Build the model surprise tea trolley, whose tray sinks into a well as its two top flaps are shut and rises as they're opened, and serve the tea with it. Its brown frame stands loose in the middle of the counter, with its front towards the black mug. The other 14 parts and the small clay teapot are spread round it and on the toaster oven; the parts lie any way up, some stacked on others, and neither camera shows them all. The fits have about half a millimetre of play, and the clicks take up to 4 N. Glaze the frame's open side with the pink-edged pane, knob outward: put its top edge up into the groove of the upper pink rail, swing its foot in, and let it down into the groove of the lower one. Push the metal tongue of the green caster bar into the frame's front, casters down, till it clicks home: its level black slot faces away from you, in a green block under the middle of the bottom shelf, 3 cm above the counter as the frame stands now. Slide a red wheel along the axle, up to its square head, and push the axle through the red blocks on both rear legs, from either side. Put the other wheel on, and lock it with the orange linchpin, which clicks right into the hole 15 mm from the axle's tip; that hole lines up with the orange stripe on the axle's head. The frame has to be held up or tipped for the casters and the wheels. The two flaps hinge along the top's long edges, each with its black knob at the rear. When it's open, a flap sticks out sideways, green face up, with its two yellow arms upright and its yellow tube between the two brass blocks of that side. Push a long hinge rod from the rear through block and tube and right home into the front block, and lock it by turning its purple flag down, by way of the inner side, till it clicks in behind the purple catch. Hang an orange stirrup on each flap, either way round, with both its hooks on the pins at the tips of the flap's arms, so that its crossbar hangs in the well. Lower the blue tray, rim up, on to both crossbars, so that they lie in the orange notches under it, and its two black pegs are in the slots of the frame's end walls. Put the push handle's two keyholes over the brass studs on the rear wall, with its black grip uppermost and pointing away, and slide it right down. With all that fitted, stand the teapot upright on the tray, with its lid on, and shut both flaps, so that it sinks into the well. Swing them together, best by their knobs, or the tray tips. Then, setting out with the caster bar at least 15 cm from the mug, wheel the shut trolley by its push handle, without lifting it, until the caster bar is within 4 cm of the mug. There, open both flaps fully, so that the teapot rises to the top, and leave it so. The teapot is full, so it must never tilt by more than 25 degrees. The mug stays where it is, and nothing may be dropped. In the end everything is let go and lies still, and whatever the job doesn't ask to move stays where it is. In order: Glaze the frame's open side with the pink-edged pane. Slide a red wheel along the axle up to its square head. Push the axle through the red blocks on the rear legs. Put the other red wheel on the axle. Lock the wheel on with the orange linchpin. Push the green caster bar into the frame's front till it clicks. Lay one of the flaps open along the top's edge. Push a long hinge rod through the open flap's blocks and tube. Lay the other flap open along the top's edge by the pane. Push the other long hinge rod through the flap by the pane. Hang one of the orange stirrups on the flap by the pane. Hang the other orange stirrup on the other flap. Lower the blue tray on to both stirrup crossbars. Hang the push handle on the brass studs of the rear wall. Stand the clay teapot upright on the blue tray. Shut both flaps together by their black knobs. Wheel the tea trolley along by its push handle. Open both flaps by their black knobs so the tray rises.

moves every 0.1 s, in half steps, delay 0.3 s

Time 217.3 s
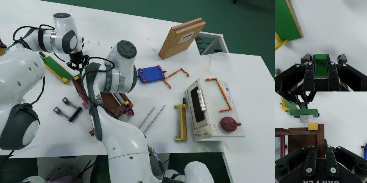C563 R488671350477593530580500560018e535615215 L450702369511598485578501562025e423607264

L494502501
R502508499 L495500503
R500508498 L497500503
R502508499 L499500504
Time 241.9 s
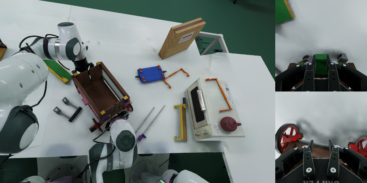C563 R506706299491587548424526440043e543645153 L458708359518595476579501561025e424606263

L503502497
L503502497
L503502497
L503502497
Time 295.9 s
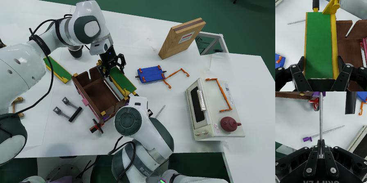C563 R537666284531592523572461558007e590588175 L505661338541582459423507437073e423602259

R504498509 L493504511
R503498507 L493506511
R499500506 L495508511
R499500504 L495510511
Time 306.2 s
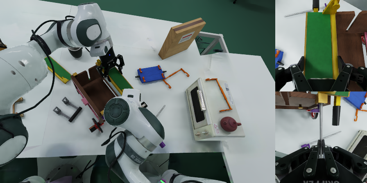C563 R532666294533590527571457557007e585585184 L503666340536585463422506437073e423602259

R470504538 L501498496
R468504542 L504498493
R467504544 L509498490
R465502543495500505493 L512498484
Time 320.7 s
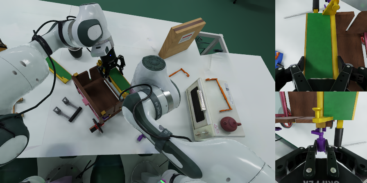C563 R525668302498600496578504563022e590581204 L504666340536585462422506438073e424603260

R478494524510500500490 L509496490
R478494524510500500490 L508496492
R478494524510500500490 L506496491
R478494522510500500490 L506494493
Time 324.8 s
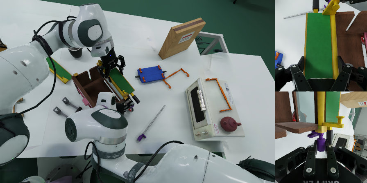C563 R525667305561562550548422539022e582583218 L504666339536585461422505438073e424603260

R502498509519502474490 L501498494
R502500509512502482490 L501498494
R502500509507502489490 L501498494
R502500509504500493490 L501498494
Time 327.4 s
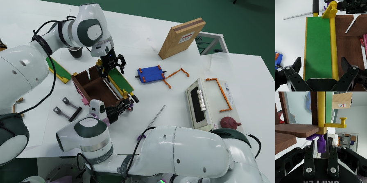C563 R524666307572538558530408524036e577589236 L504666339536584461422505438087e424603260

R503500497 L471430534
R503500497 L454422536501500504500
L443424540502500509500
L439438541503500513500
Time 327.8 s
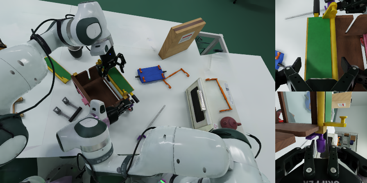C563 R525666306572538558530408524036e577589236 L502661340537585462422506437087e423603260

L429460547504500517500
L421476549506500520500
L416488552506500520500
L409494552508498520500
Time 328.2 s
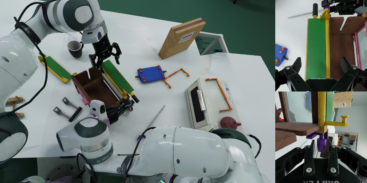C563 R525667306572538557530408524036e577589236 L495650344535587465423505437087e422603261

L407498552508498520500
L406500550508498520500
L405502547508500520500
L402506549509502521500
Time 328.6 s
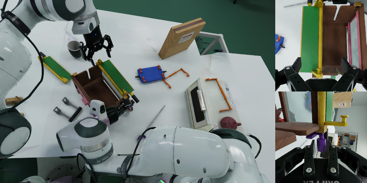C563 R525666306572538557530408524036e577589236 L483646350528591469424502435087e422606263

L403510547510502519500
L403514547510502519500
L401518544508504518500e491524522
L401518544508504520500
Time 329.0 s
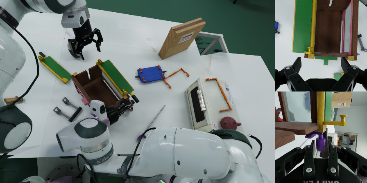C563 R525666306572538558529407524036e577589235 L468645357520595475426498432087e420608265

R477490484 L403522545509504521500
R454478467 L405526543509502521500e489510510
R434466449 L407528544510502519500
R441470455 L432526535507504514500
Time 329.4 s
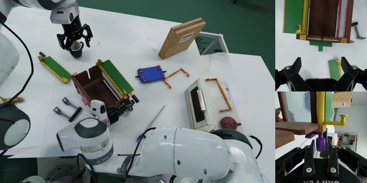C563 R525666306572538557529407524036e577589235 L455646362512597480428495431087e418608266

R454458467500504508500 L429532532509504514500
R471446483500510516500 L424536535510504517500
R482430490499512522500 L414540535509504521500e486484489
R495412495502514527500 L410544532509504521500
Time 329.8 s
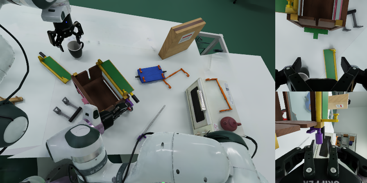C563 R518660299571538560530407523036e575589233 L444648367507598484430493429087e416608266

R505402497501514529500 L411548530509504521500
R510398500503512531500 L413550529509504521500
R508424502503508523500 L435538515506506516500
R516426504503508523500 L441544515506506516500
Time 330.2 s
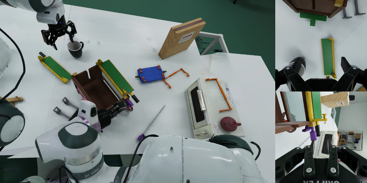C563 R517652298570544556540411521036e576587229 L434653373500599489432492427087e414607266

R522426503503510523500 L441550515508506518500
R529418507504512528500 L434560519509504521500
R525432508503508521500 L448548512506506516500
R535430510503510523500 L451554509506504516500
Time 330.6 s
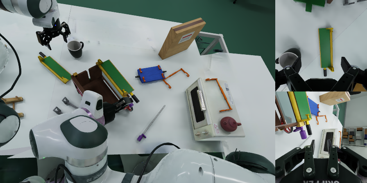C563 R518640298567553553552416518036e580584219 L424659377494600493434491426087e412605264

R543430510502512525500 L453560509508504518500
R554424513501514529500 L450572513509502521500
R544438513501510521500 L464556506508502516500
R553446511501510521500 L470564505508502516500
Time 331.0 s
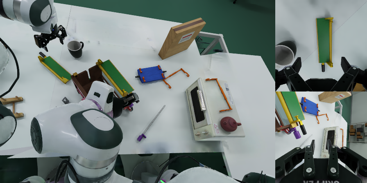C563 R523629298562561549564424513036e583583206 L416668380487599498435490425087e411603262

R563456511501512523500 L472568504510500519500
R579458515500516527500 L472578506512500519500
R565472513501512521500 L481560502508500516500
R571492513499512520500 L488566499508502516500
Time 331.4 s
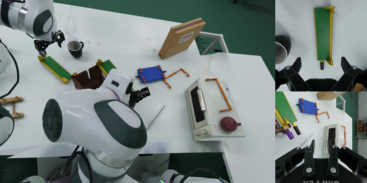C563 R529621299558567546572431509036e585583197 L411677382482598502436490424087e411602261

R575512512499514520500 L492570500510500519500
R589524513498516524500 L491582502511500521500
R571522513498512518500 L496562499508502516500
R566536509498514518500 L500536500504504511500
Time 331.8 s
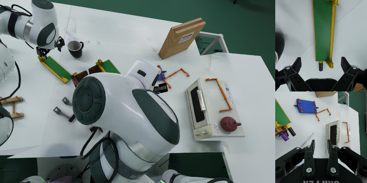C563 R539615300553574542580441504036e588584190 L408688383477597506438490422087e411602261

R562554507497514520500 L501514504502504509500
R568570508497518522500 L500502508502504509500
R554558507498514518500 L500500508502504509500
R550566506498516518500 L502500509503504507500
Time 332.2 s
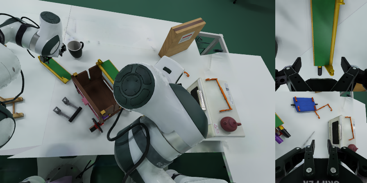C563 R551619302546580538587451497036e591585183 L407697382472596509440490421087e412602261

R544574504497518520500 L504500507501504506500
R546588505496522524500 L503502505
R536572504498518518500 L499504504
R532578504498520518500 L497504503
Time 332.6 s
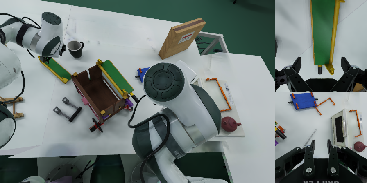C563 R558626303541584534591458493036e592586179 L407696382470595510439489421087e412602261

R530584503497522520500 L498504501
R532596504495526521500 L500504502
R526576502496522518500 L500504502
R524580504494522517500
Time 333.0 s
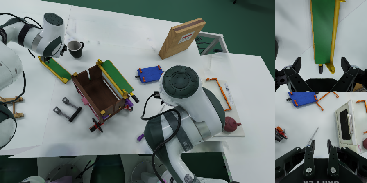C563 R564637304534589529594469486036e594587177 L407696382469594510438488422087e413602261

R520586503494524517500
R522598501493526521500
R516580502494522515500 L501498504
R514584501492522515500 L501498504
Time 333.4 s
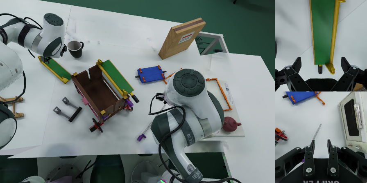C563 R567647304529593525595476479036e594587176 L407697382468594510438488422087e413602261

R510588500492524517500 L501498504
R512602503489526520500
R510584502490522514500
R507588504489522514500
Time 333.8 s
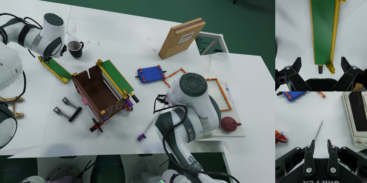C563 R570659304522596520594485469036e594587177 L407697383469594510438488422087e413602261

R503594503488524516500
R501606502486528517500
R501586502487522513500
R501590502487524513500 L501498496
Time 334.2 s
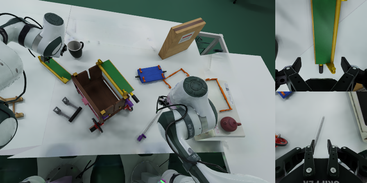C563 R572670304515598515592492461036e594586180 L407697383469594511438488422087e413602261

R498594501486524515500 L501500496
R498602501484526515500 L499500496
R498588500485522513500
R496580499485520511500
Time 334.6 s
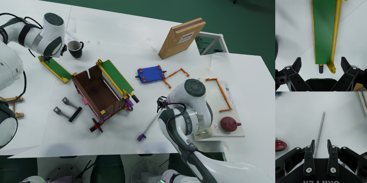C563 R573680304509599511588497453036e594584184 L407697383469594511439488422087e413602261

R494572501487518509500
R492566498488518507500
R493560496488516505500
R493554496488514505500
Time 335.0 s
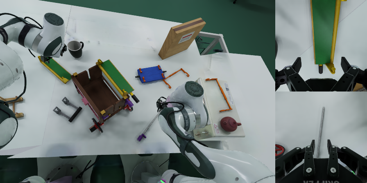C563 R574692305502600505583501445036e594582191 L407697383468594510439488422087e413602261

R493546496488512505500
R495542497489510504500
R495540497491510504500
R493540496491510504500
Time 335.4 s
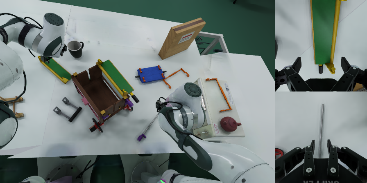C563 R574697305500600503581502441036e594582195 L407697383468594510439488422087e413602261

R493540496491510504500
R493536494491508502500
R493530494492506500500
R493524494492506500500
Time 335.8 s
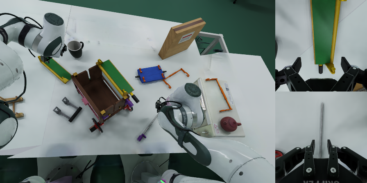C563 R574700305498600502579503439036e594581198 L407697383468594510439488422087e413602261

R493520494492506500500
R493520494492506500500
R493520494492506498500
R493518496494504499500
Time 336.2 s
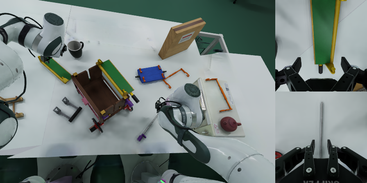C563 R574702305497600501578503438036e594581200 L407697383468594510439488422087e413602261

R492512498
R494504501
R495498503
R497496503
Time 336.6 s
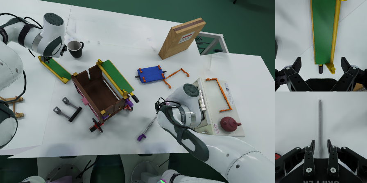C563 R574704304497600498577501436036e595581202 L407697383468594510439488422087e413602261

R500496502
hold
hold
hold
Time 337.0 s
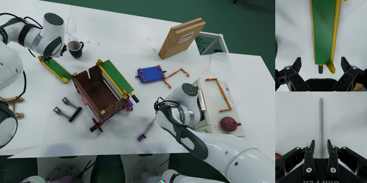C563 R573704304497600498577501436036e595581203 L407697383469594510439488422087e413602261

hold
hold
R500524498498500500494 L504526484
R501550496498500500494 L507552471
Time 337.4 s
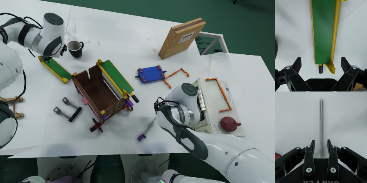C563 R573704305497600498577501436036e595581203 L407697383469594510439488422087e413602261

R499570496500500500494 L511570463
R499562498 L507556477
R500558498 L503552486506498499500
R500550500 L499544494508498502500
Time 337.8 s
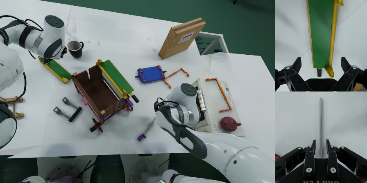C563 R573708304497600498577501436030e595581205 L408702379469595508438486423087e413602261

R502546499 L495542497508498502500
R502542499 L494538501508498502500
R502530499 L490534508508498502500
R502518499 L489528514508498502500
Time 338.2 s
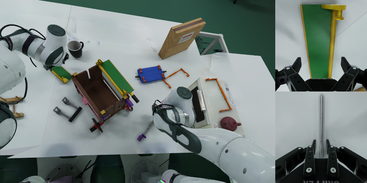C563 R573715304497600498577501436030e595581211 L408709376470595507438486423087e413602261

R504510499 L488526518508498502500
R504504499 L487526522507498504500
R504504499 L486528523507498504500
R504504499 L488530524509498504500
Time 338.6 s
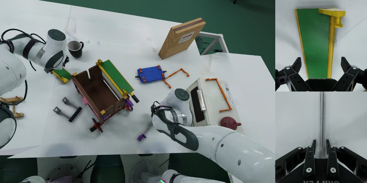C563 R572718304497600497577500436030e595581214 L408713374470595507438486423087e412602261

R507504497 L488528524510498502500
R507504497 L490522524508496502500
R507502497 L491516522507496504500
R505502495 L493512523507498504500
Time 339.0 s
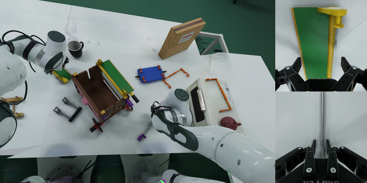C563 R572719304497600498577501436030e594581215 L407716374470595507437486423087e412602262

R505502495 L494510523507498504500
R503502495 L494510523507498504500
R503502495 L494510523507498504500
R503502495 L495510521506498501500
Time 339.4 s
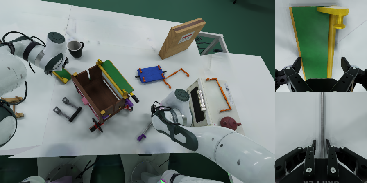C563 R572719305497600499577501436030e594581214 L407717374470595507438486423087e412603262

R501502494 L498508516
R501502496 L501504513
R501502496 L502500509
R501502496 L503496505
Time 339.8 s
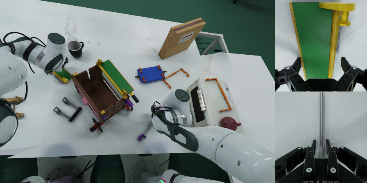C563 R573719305497600499577501436030e594581214 L406718375470595509438488422087e412603263

R501502496 L500496502
R501502496
R501502496 L497500497
R501502496 L499500496
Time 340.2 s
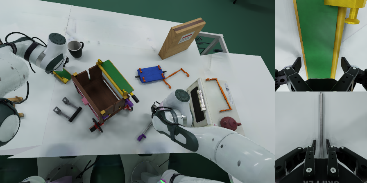C563 R573719304497600499577501436030e594581214 L406718377469595510439489422087e412604264

R501502496 L501500496
R501502496 L501500496
R500502498 L501500496
R500502498 L501500496
R500502498 L501500496
R500502498 L501500496
R500502498498500501470 L501500496500500500460
R500502498498500501470 L501500496500500500460
R499502498498498501471 L501500496500500500460
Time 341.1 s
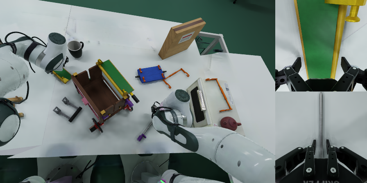C563 R573719304497600499577501436030e594581214 L406718377469595510439489422087e412604264

R494502501500498502487 L501500496500500500460
R491502502500498502493 L501500496500500500460
R491502502500498502493 L501500496500500500460
R491502502500498502493 L501500496
